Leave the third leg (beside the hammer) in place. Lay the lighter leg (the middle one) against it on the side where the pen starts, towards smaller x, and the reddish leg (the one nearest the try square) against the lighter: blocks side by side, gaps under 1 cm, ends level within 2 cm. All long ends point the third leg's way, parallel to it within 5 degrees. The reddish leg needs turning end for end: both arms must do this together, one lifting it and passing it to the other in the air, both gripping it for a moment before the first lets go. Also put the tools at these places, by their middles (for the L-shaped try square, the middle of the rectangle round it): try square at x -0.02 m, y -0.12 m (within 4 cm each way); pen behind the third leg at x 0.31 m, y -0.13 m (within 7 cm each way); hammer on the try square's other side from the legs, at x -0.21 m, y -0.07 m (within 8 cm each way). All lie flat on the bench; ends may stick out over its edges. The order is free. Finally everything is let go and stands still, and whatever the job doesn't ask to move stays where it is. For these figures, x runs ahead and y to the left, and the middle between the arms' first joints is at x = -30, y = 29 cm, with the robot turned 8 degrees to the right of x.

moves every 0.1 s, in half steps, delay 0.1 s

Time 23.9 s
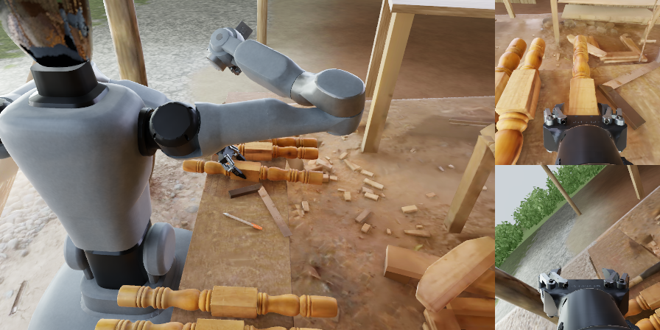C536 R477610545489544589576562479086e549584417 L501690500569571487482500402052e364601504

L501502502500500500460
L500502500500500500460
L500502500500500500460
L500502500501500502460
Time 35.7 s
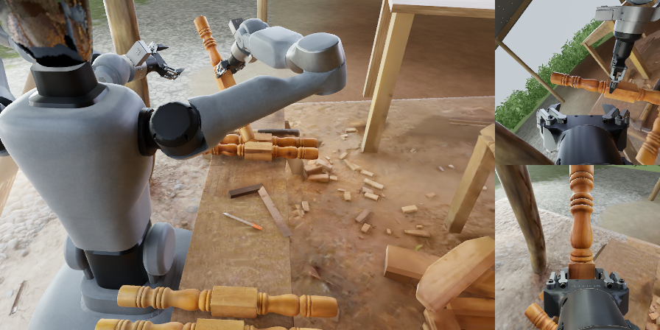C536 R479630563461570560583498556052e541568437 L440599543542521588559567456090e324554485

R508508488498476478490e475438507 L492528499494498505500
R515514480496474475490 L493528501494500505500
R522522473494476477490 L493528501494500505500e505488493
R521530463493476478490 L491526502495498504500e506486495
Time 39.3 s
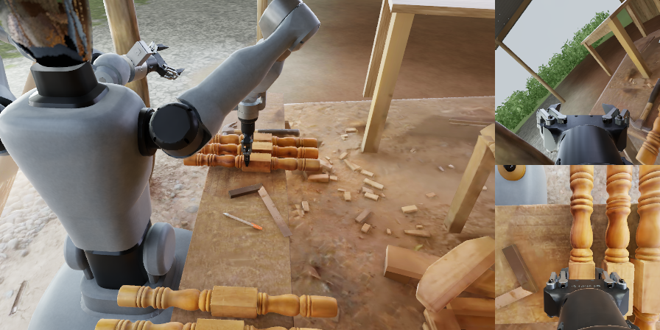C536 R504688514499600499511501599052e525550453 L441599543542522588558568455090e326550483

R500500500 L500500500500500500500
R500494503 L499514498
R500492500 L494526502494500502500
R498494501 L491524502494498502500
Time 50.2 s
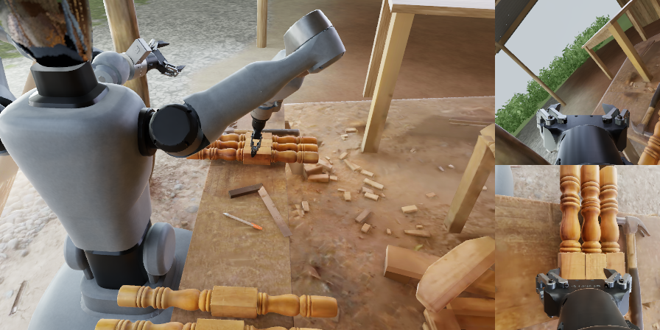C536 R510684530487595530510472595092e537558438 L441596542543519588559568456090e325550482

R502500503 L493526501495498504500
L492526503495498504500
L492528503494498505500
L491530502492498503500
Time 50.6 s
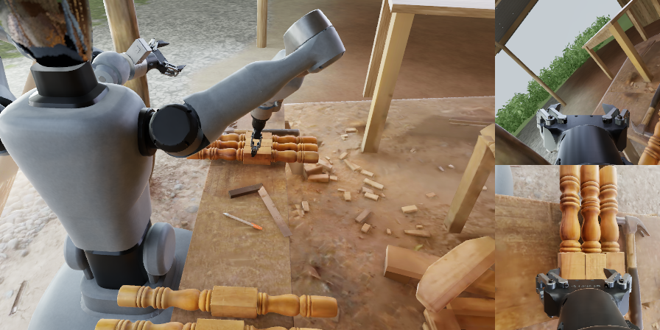C536 R510684530488595530510471595092e537558438 L442596542543519588559568457090e326550482

L491528502492498503500
L491528502495498504500
L491526502495500504500
L493528501492500503500
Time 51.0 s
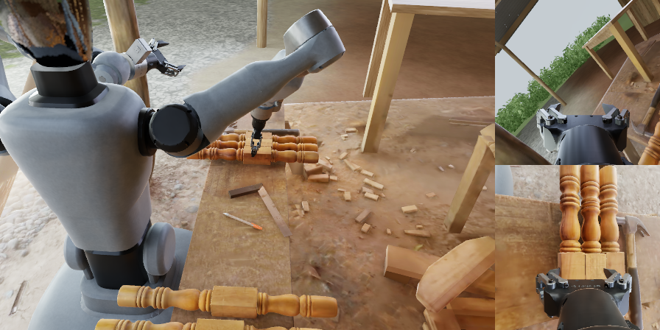C536 R510684530488595530510471595092e537558438 L442596542543519588559568457090e326550482

L491530502492498503500
L491528502495498504500
L491526502495498504500
L491530502492498503500
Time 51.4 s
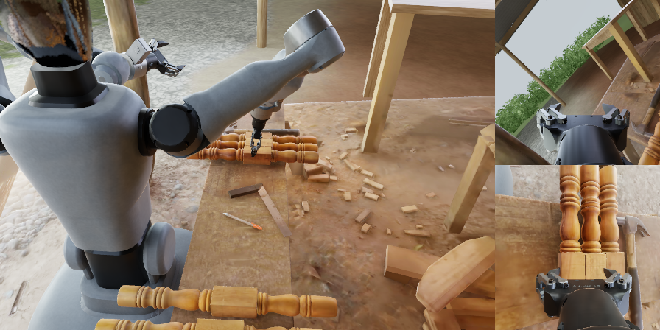C536 R510684530488595530510471595092e537558438 L442595543543518588559568457090e326550482

L493530501492498503500
L493528501494498505500
L493528501494498505500
L491526502495498504500
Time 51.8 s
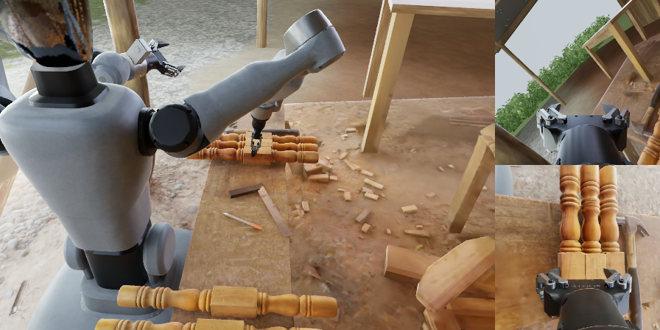C536 R510684530488595530510471595092e537558438 L442596542543519588559568456090e326550483

L492524503495498504500
L494526502492500503500
L491528502492500503500
L490524503495498504500
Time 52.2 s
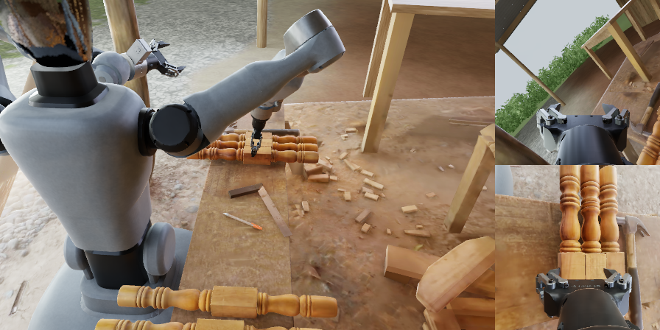C536 R510684530488595530510471595092e537558438 L442596542543519588559568456090e326550482

L491526502495498504500
L491528502494498505500
L491528502494498505500
L491528502495498504500
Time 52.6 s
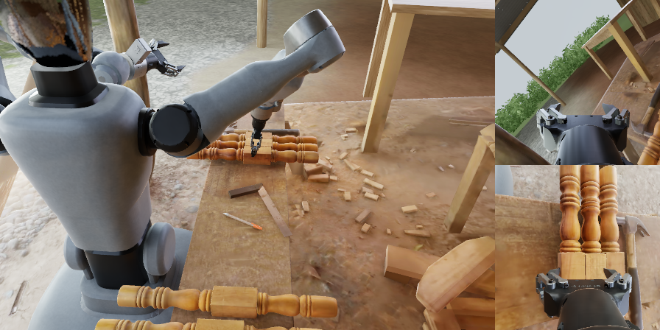C536 R510684530488595530510471595092e537558438 L442596542543519588559568456090e325550482

L491528502494498502500
L493530501492498503500
L493530501494498505500
L493526501494498505500
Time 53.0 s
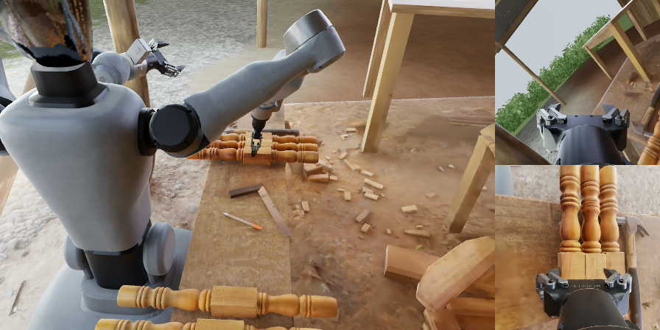C536 R510684530488595530510471595092e537558438 L442596542543519588559568457090e326550482

L491526502494498505500
L492524503495500504500
L492526503494500502500
L490528503492498503500
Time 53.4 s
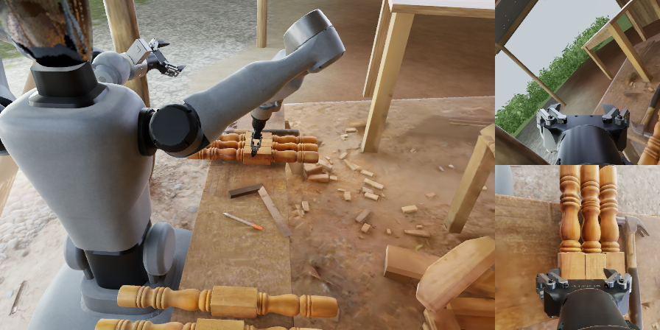C536 R510684530488595530510471595092e537558438 L442595542544518588559568457090e326550482

L491530502492498503500
L491528502494498505500
L491526502495498504500
L491526502495498504500
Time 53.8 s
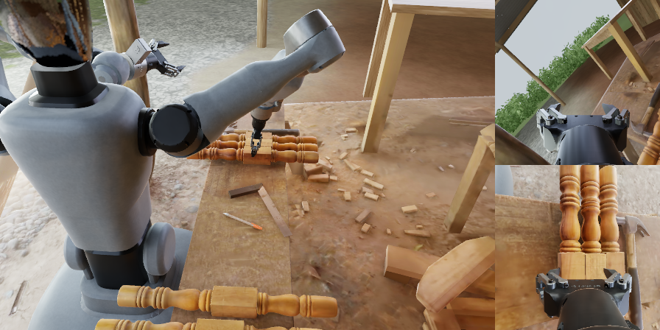C536 R510684530488595530510471595092e537558438 L441596542543519588559568457090e325550482

L493528501494498505500
L493530501492498503500
L491528502494498502500
L492526503495498504500
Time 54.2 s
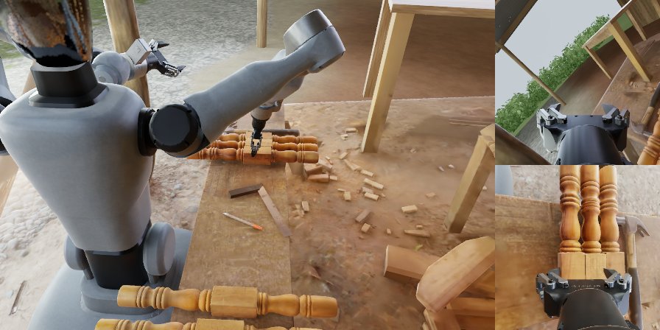C536 R510684530488595530510471595092e537558438 L442596542543519588560568457090e326550482

L491528502494498505500
L491528502494498505500
L491526502494498505500
L491526502495498504500
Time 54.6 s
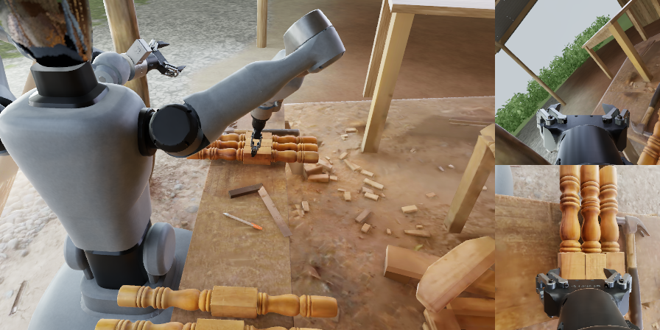C536 R510684530488595530510471595092e537558438 L442596542543519588559568457090e326550483

L492526503494498502500
L494528502492500503500
L491528502492500503500
L490524503495498504500
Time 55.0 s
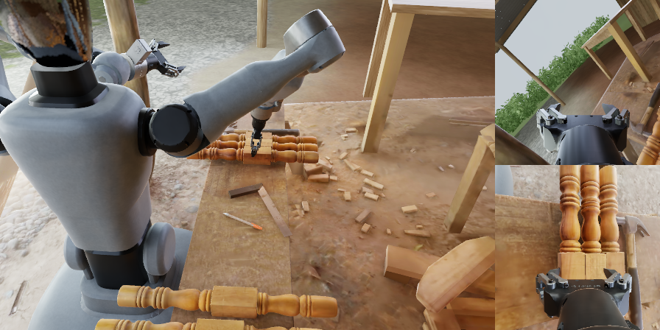C536 R510684530488595530510471595092e537558438 L442596542543519588559567456090e326550483

L491526502495498504500
L491528502494498505500
L491528502494498505500
L491528502494498505500
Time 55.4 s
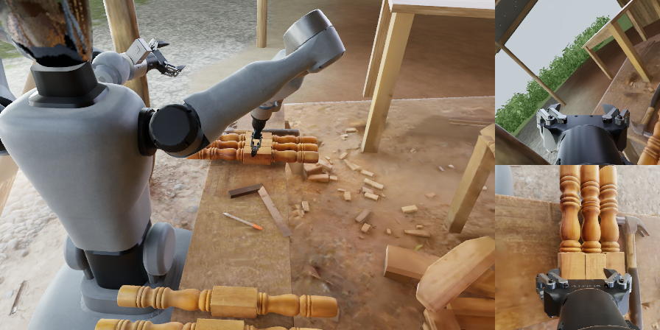C536 R510684530488595530510471595092e537557438 L442596542543519588559568456090e326550482

L493526501495498504500
R501486482 L491526502495498504500
R498472463 L493528501492498503500
R495464445498496501493 L493530501492498503500
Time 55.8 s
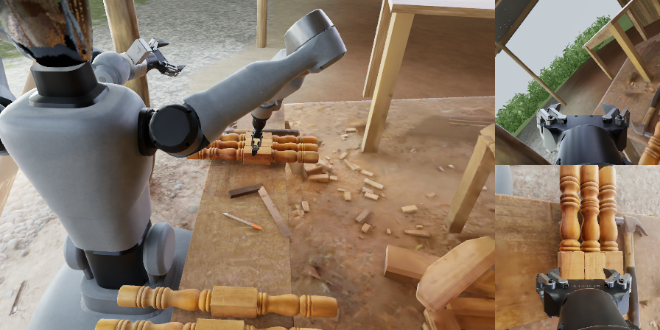C536 R510679527488594531509470595090e538556432 L441596542543519588559568457090e326550482

R494462438496494501493 L494526502495500504500
R495464433490492500488 L492526503495500504500
R494470425489488499491 L490530503492498503500
R495486453493492501494e509502460 L491530502492498503500
